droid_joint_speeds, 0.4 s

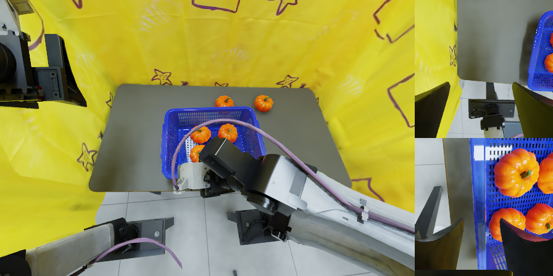R joints 53 62 42 -43 -1 -38, 155 -55 96, 26 38 -89, 96 -3 27, 51. L joints 10 85 111 -87 4 9, 276 275 317, 50 2 -86, 1 -100 -1, 87. Camera 59 7 564, 42 -8 -90, -9 -100 5

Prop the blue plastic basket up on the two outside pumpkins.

[-0.02, 0.05, -0.09, 0.14, 0.01, -0.02, 0.42, 0.00, 0.00, 0.00, 0.00, 0.00, 0.00, 0.00]
